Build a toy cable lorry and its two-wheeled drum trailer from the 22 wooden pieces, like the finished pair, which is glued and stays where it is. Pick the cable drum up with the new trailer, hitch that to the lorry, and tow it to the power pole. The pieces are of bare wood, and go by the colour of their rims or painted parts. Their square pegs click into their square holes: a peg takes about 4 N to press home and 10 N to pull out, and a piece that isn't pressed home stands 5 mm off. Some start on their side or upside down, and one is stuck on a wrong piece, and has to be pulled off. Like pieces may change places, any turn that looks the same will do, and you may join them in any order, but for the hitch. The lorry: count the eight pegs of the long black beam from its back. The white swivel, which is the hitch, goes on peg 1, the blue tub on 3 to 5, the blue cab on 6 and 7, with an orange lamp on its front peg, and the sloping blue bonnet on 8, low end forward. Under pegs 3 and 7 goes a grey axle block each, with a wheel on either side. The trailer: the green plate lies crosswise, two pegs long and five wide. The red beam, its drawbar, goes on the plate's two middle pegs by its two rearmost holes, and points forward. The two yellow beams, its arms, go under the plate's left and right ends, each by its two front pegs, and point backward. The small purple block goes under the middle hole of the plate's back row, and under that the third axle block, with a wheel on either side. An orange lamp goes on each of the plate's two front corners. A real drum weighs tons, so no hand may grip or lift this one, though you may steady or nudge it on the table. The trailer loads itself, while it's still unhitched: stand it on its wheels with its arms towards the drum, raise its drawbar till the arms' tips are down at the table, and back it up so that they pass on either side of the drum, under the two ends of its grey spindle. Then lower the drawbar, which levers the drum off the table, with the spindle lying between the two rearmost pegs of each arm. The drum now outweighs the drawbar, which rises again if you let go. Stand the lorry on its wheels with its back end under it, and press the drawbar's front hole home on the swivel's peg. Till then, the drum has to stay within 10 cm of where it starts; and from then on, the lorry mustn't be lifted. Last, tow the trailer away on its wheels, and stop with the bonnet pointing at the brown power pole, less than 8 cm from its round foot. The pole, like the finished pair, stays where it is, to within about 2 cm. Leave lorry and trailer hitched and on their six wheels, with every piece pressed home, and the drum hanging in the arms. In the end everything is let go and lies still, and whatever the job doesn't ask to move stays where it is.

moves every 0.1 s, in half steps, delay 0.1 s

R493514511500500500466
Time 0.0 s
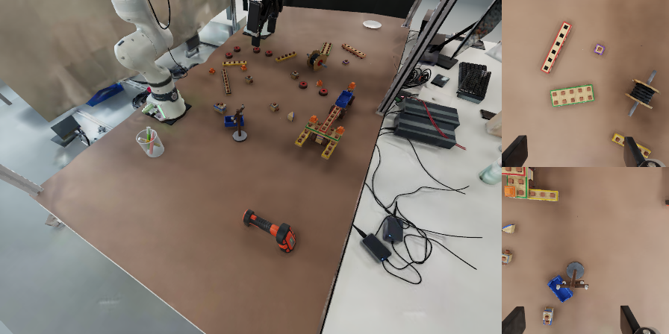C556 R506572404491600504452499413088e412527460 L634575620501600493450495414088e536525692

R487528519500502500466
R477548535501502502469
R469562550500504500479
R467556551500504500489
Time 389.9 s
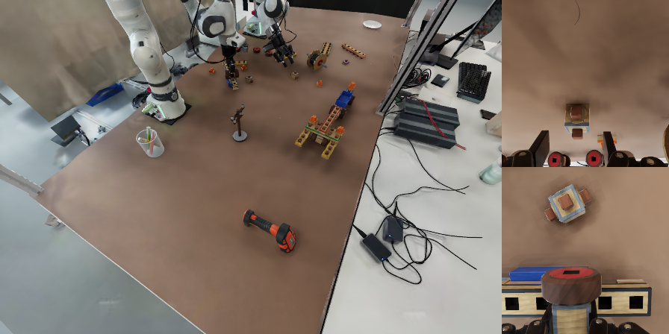C556 R468674532501600501528500404032e401524485 L556677561549566443576500565054e532537658

R498496501
R500496500
R500496500
R500496500
R500496500
R500496500
R500496500
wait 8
R499502498
R500506500
R500508500
R500510500
R497514500
R496518498
R493522498500502503490
R492526496
R491530495
R491530495500502503490
R488534495
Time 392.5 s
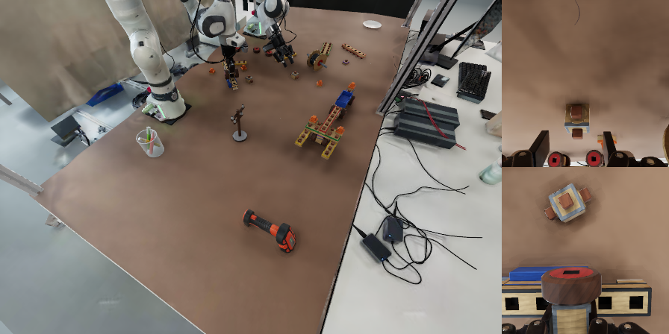C556 R467675532501600500528500404032e401524485 L556677561549566443576500565054e532537658

R488538495498500504490
R488538495504500505490
R489536493509500508490
R488534495508500504490
R488532495506498498490
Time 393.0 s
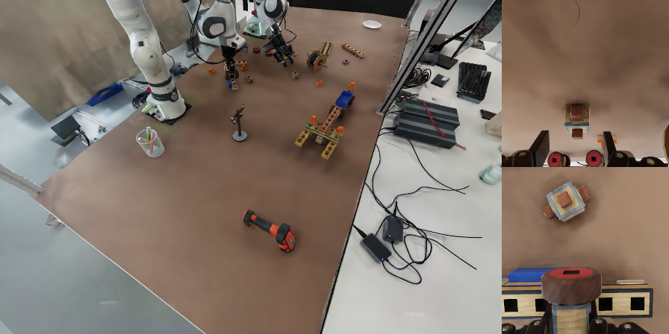C556 R467675531500600502527502404032e402524485 L556677561549566443576500565054e532537658

R486532496501498494490
R486532496498498491490
R486532496492498494490
R486532496490498498490
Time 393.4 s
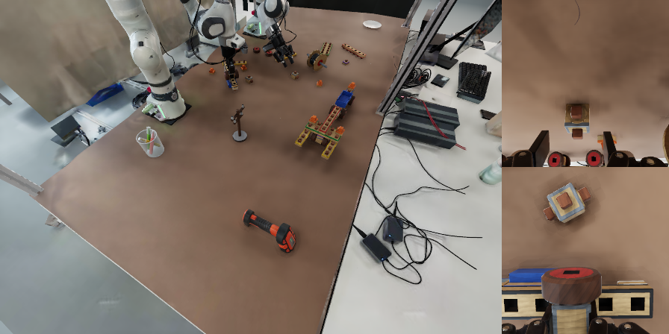C556 R467676532503600500528500404032e401524485 L556677561549566443576500565054e532537658

R486530496491500502490
R489528496491502508490
R489528496493502514490
R489528496496502517490
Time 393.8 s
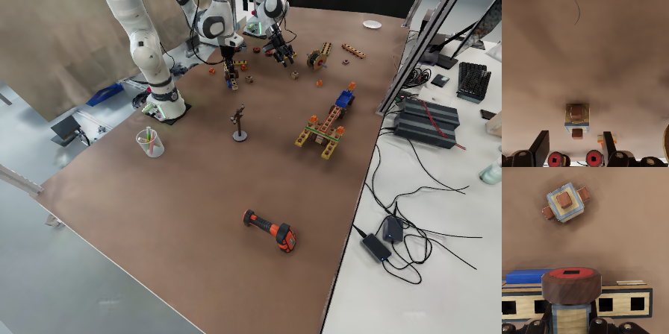C556 R467676531504600497528496404032e402524485 L556677561549566443576500565054e532537658

R489528496501500517490
R489528496505500519490
R488528495510498515490
R488528495510498512490
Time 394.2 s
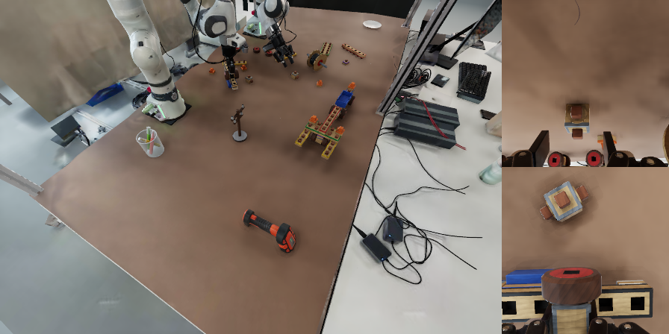C556 R467676531499600498527498404032e403525485 L556677561549566443576500565054e532537658

R486528496511498507490
R485530494511496501490
R485530494504496499490
R488528495496496495490
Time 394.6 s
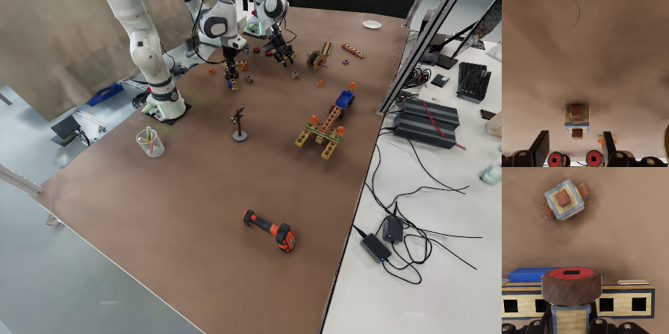C556 R467676531497600501526502404032e403525485 L556677561549566443576500565054e532537658

R489528496496496495490
R489528496
R489526496
R489526496
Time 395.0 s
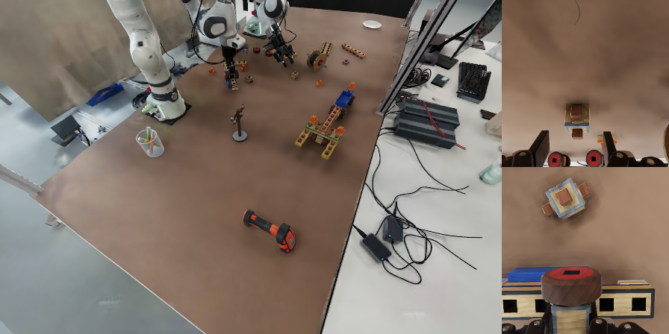C556 R467676531499600499528500404032e403525485 L556677561549566443576500565054e532537658

R493522498
R496516498
R497512500
R501506502502500496490
R503502503
R505498503503500495490
R505494503
R505492503
R504488502
R503486503
R501490502
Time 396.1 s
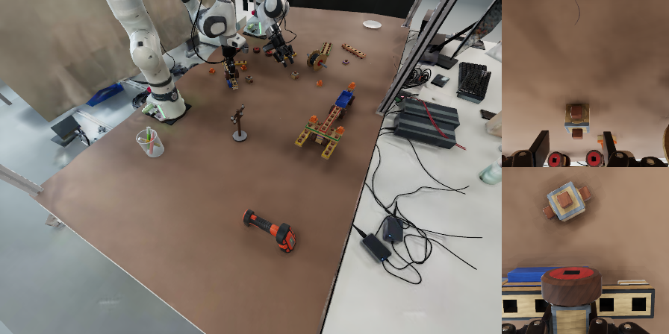C556 R467675532500600500528500404032e402524485 L556677561549566443576500565054e532537658

R498492501
R496496501
R496498501
R496498501
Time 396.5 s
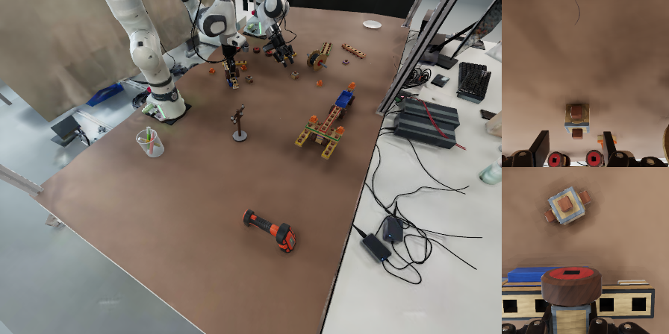C556 R468674532500600500528500404032e401524485 L556677561549566443576500565054e532537658

R496498501
R496498501
R497498503
hold
hold
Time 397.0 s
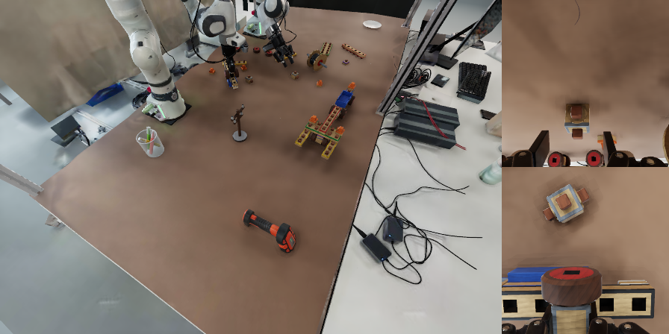C556 R467674531500600500527500404032e400524485 L556677561549566443576500565054e532537658

hold
hold
hold
hold
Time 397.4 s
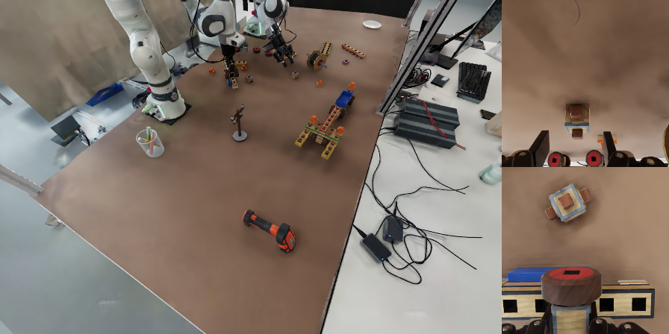C556 R467674532501600501528500404032e400524485 L556677561549566443576500565054e532537658

hold
hold
hold
R500510500 L507508489
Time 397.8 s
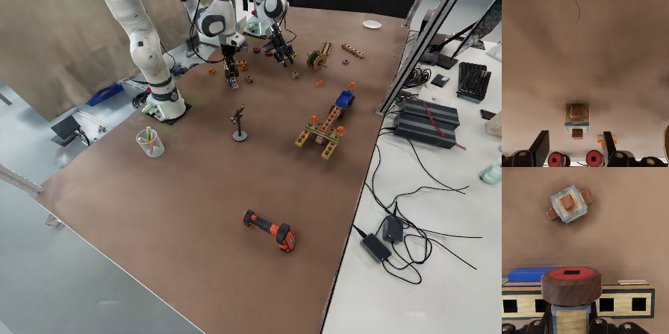C556 R467674532501600501528500404032e400524485 L556677561549566443576500565054e533537658

R500520500 L516516479
R500520500 L523524468
R500518500 L530530464
R500512500 L532534463
R503508500 L532534463
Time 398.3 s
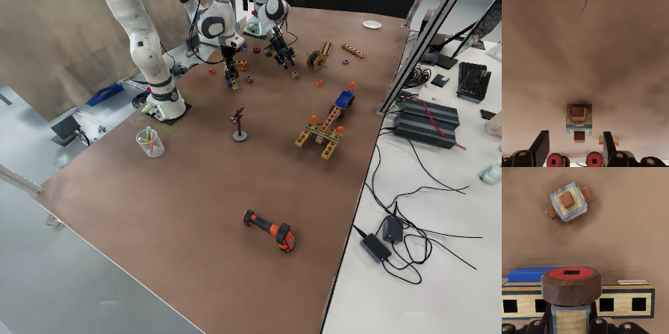C556 R467675532501600501528501404032e401524485 L558680557549566443575500566054e534540655

R503506500498500501514 L530532464
R506504501498500501514 L527528467
R506502501498500501514 L525526471
R503502500498502501508 L522524474
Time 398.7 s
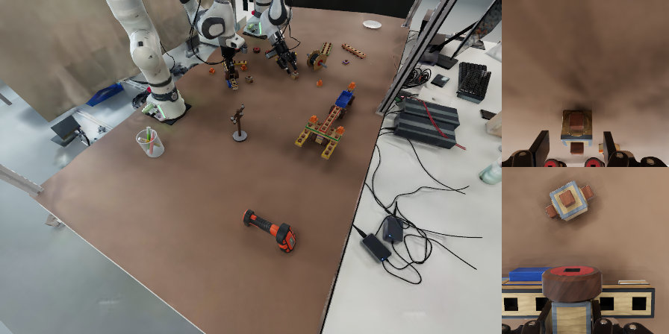C556 R467676532501600501529501404042e402524485 L561684553550566444575500566054e537544651

R501484502 L519522476
R498464501 L519520479
R497450500 L516514482
R492440496 L513510487
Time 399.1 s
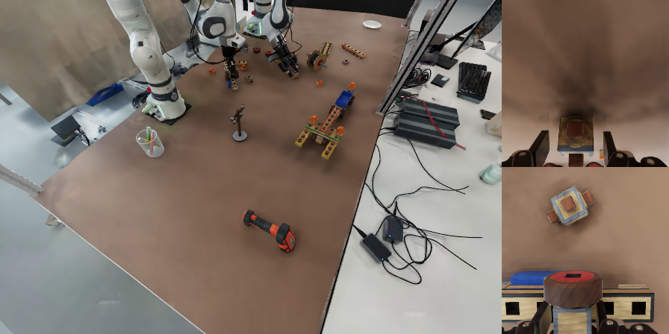C556 R468675532502600501529501404046e401524485 L564687550550566444575500566054e539547648

R489438496 L509506489
R485444494 L508504491
R483454496 L508502494
R481462495 L508502494
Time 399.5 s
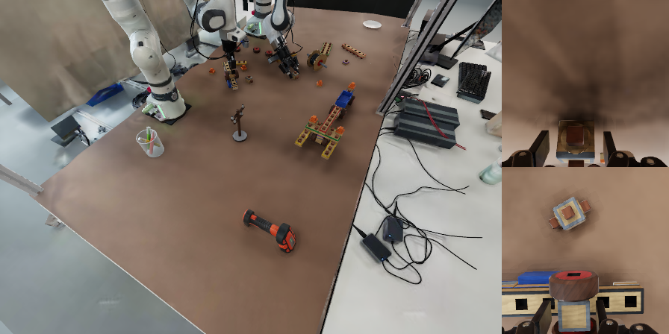C556 R469668532502600500527500404046e396523483 L564689549550566444575500566054e539549647

R482466497 L509502495
R482468497 L509502495
R482468497 L509502495
R482468497 L507502496
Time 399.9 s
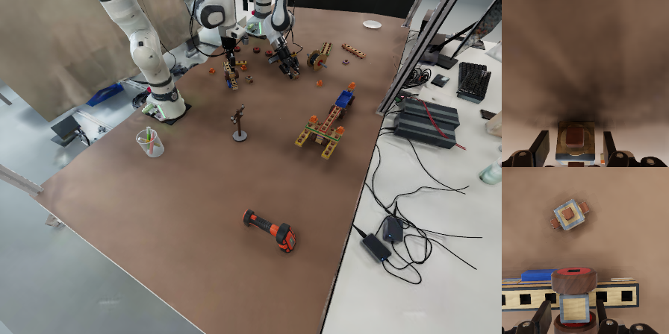C556 R469665532503600500527499404046e392523482 L565689549550566444575500566054e540549646

R483474498 L506502495
R483480498 L505500496
R483484498 L505500496
R482488500502496506500 L504500499
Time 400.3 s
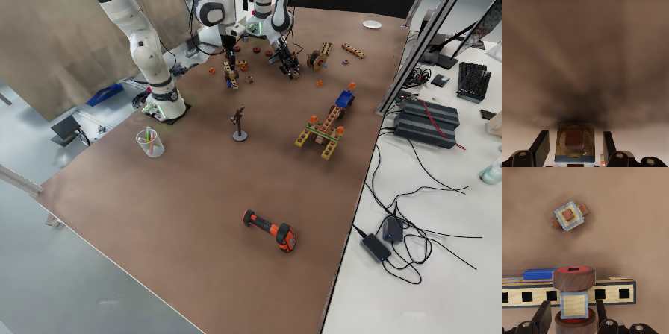C556 R469663532503600500527499404046e390523481 L565689548550566444575500566054e540550646

R482488500502496506500 L504500499
R486488499 L504500499
R492490499
R496494498
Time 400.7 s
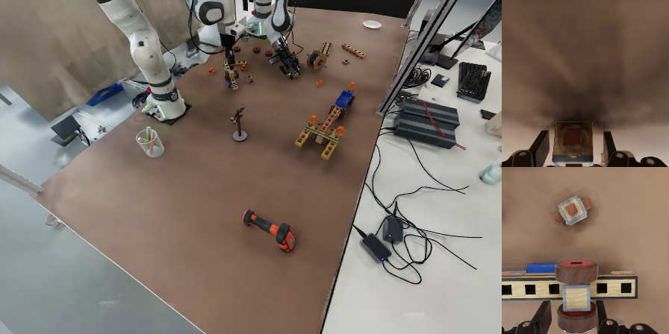C556 R467662532501600501528501404046e388523481 L566689548550565443576499565054e540550646

hold
R499504498
R499506498
R499506498
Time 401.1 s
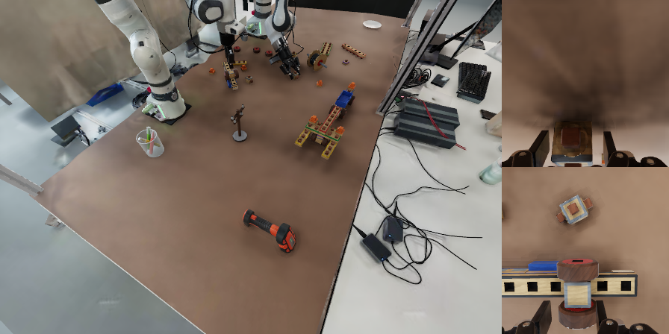C556 R467661532501600501529501404046e387523480 L566689548549566443576499565054e540550646

R499506498
R499506498
R500504500
hold
hold
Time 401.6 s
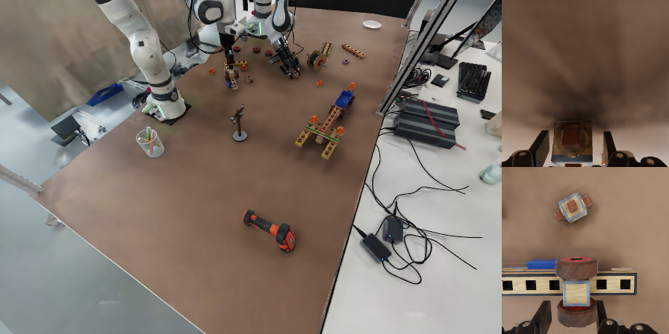C556 R467661532500600501529501404046e387523481 L566689548549566443576499565054e540550646

hold
hold
hold
hold
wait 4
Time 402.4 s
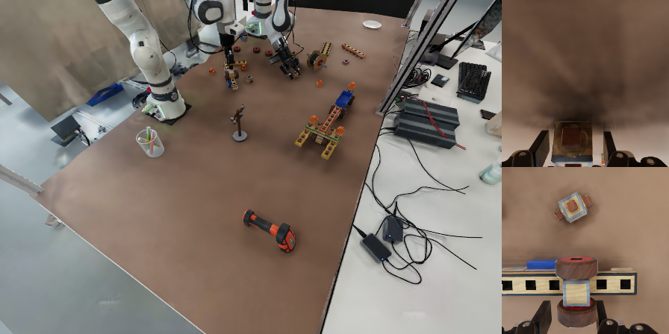C556 R467661532500600501529501404046e387523481 L566689548549566443576500565054e540550646

hold
L500500500500500500460
L500500500500500500460
L500500500500500500460
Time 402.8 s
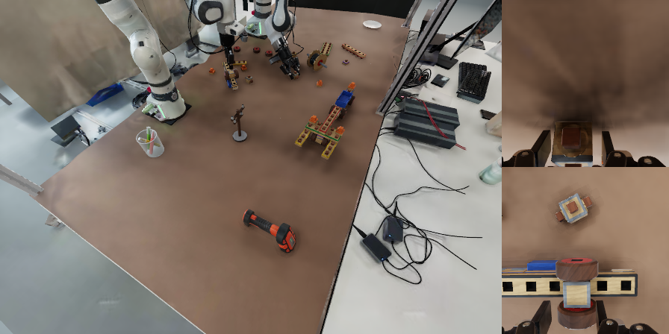C556 R467662532500600501529501404046e388523481 L566689548549566443576500565046e540550646

L500500500500500500460
L500500500500500500468
L500500500500500500469
L500500500500500500469
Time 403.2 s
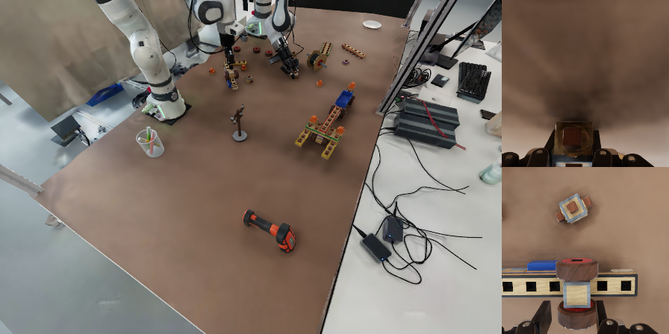C556 R467662532500600501529501404046e388523481 L566689548549566443576500565032e540550646

L500500500500500500469
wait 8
L500482500
L500464500
L486436509502498506490
L473408517508498509490
L454406536514496517490
L439412551519496520490
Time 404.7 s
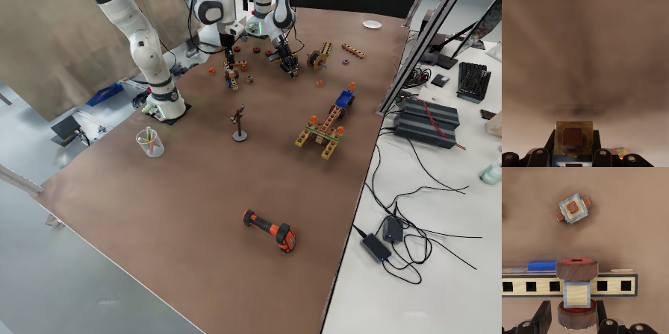C556 R467662532500600501529501404046e388523481 L563685547546569444576503565032e539547649

L436430564521496522490
L430452572524496522490
L425470578525496524490
L428480576524498522490
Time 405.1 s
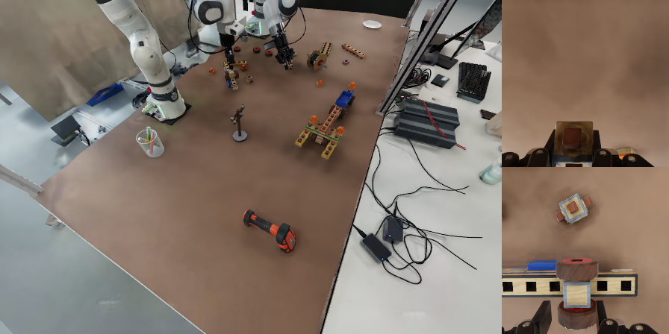C556 R467662532500600501529501404046e388523481 L550675552535580452574508567032e536539656

L426486577524498522490
L425488578525498524490
L427490574525498524490
L424490577525498524490
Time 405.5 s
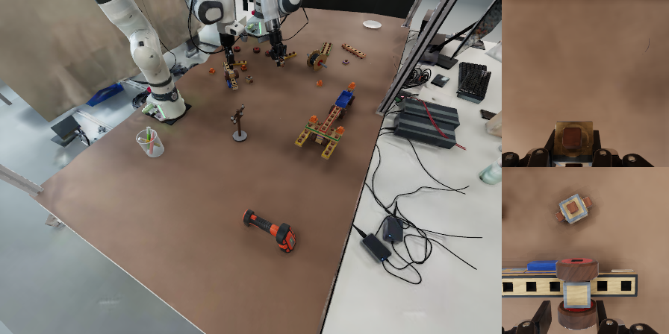C556 R467661532500600501529501404046e388523481 L540675558525588460572511569032e534536660

L426490580525498524490
L430492579526498522490
L431492583526498522490
L431494586528498521490
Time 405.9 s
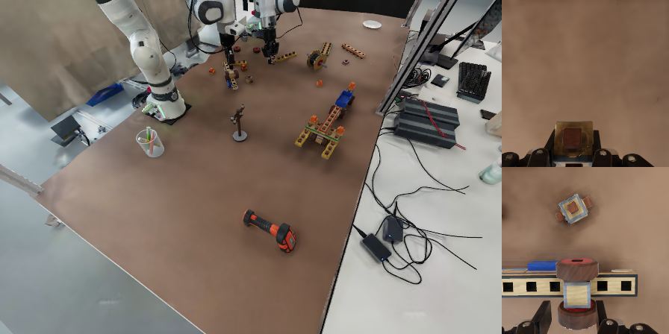C556 R467661532500600501528501404046e388523481 L526674564512594469568515572032e532534664

L438496588529498520490
L437498589531500518490
L434500589532500520490
L437500587531500518490
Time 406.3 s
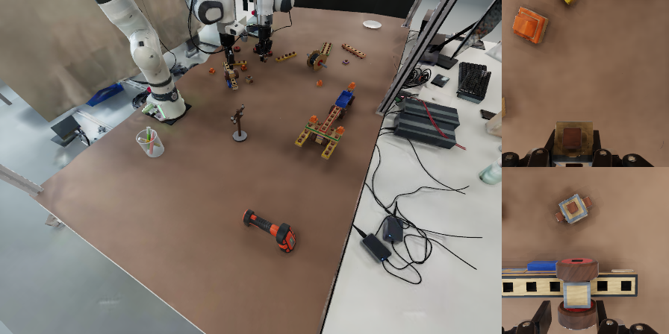C556 R467661532500600501528501404046e388523481 L514674571499598480564516575032e532532667

L433502588531500521490
L430502587532500523490
L433502585531500521490
L428504586532500523490
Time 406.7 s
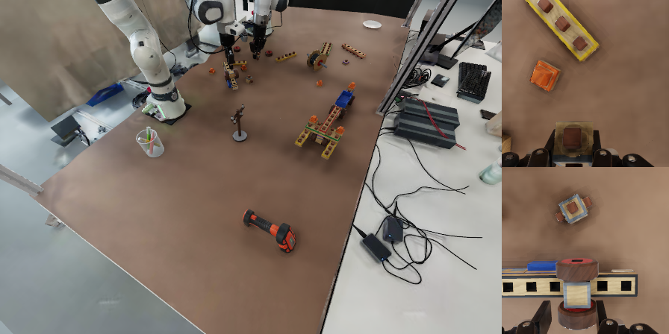C556 R467661532500600501528501404046e388523481 L501673579486599492560515578032e533531669

L423504585533500524490
L422506581532502526490
L418506579533502527490
L414506577534502531490
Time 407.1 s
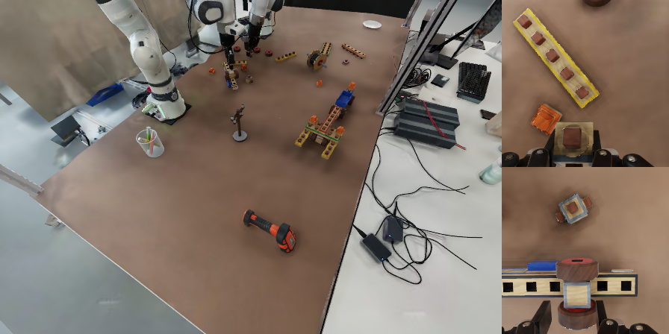C556 R467661532500600501528501404046e388523481 L492673586477597502558512581032e534531669

L415502573534502531490
L410498570533502533490
L404496570534500534490
L407494567533500533490
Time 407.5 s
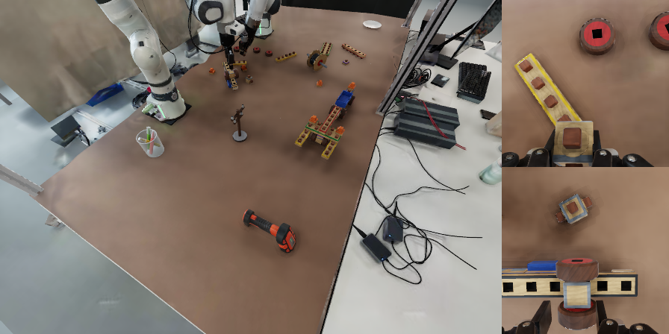C556 R467661532500600501528501404046e388523481 L481674594466593513555508583032e537534666

L407492567533500533490
L414490562531500531490
L418488558530500530490
L438486547525502524490
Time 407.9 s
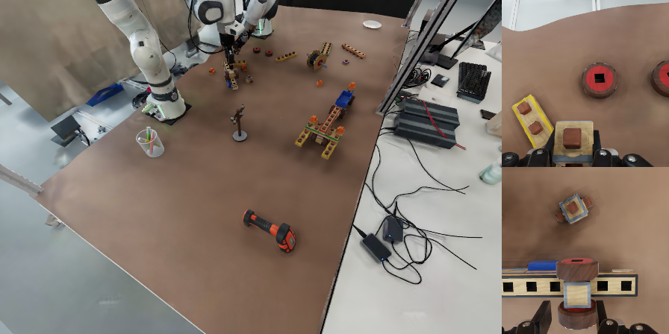C556 R467661532501600501528501404046e388523481 L470675601455586523553505584032e542538662

L445490543522502520490
L450492539520502517490
L451492538518500516490
L455494537519500513490
